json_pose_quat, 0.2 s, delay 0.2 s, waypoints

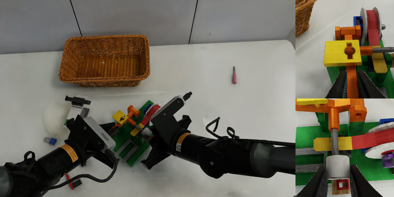R 237 -13 104, 51 52 -68, 69 -72 -3, 21. L 256 86 120, 62 -63 -46, -71 -70 -1, 10. Camera -1 15 684, 52 -4 -85, -9 -100 0
{"right": {"position": [0.237, -0.013, 0.104], "rotation": [0.160, -0.854, -0.335, -0.363], "gripper": 0.021}, "left": {"position": [0.256, 0.086, 0.120], "rotation": [0.199, 0.788, -0.333, 0.479], "gripper": 0.010}}

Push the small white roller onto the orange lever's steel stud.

{"right": {"position": [0.237, -0.010, 0.102], "rotation": [0.157, -0.855, -0.344, -0.356], "gripper": 0.000}, "left": {"position": [0.256, 0.086, 0.121], "rotation": [0.197, 0.788, -0.332, 0.480], "gripper": 0.000}}
